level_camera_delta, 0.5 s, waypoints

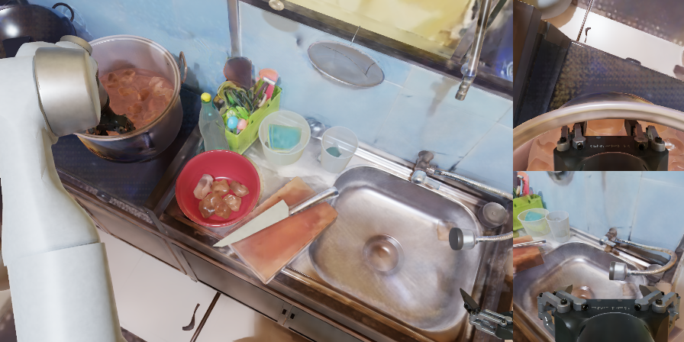R 437 821 162, -13 60 79, 99 0 16, 102. L -332 904 521, 3 100 5, -99 2 11, 58. Camera 1007, 0 90 44, 100 0 0

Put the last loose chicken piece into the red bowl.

L500500498500500500480
